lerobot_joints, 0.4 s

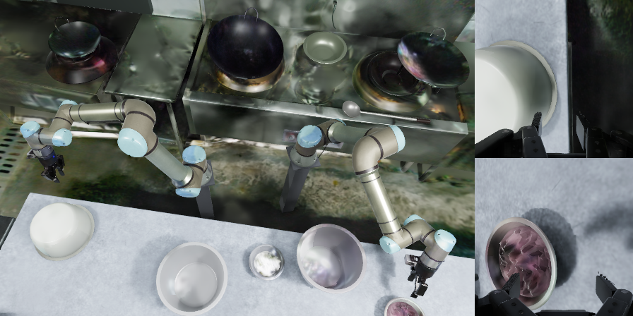R joints -76 -46 72 -140 -111 -50, -799 -543 118, -43 25 -87, 75 -43 -50, 88. L joints 161 -66 79 -100 -75 -176, 8 971 219, -26 2 -96, 89 -38 -25, 43. Camera -896 258 1676, 50 -10 -86, -19 -98 0
{"right_j1.pos": -76.3, "right_j2.pos": -45.8, "right_j3.pos": 72.5, "right_j4.pos": -140.0, "right_j5.pos": -110.7, "right_j6.pos": -49.9, "right_grip.pos": 100, "left_j1.pos": 161.5, "left_j2.pos": -66.3, "left_j3.pos": 79.5, "left_j4.pos": -99.9, "left_j5.pos": -74.9, "left_j6.pos": -176.0, "left_grip.pos": 49}

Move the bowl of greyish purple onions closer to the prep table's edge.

{"right_j1.pos": -76.9, "right_j2.pos": -43.5, "right_j3.pos": 71.4, "right_j4.pos": -141.5, "right_j5.pos": -110.0, "right_j6.pos": -50.3, "right_grip.pos": 49, "left_j1.pos": 161.5, "left_j2.pos": -66.3, "left_j3.pos": 79.5, "left_j4.pos": -99.9, "left_j5.pos": -74.9, "left_j6.pos": -176.0, "left_grip.pos": 49}
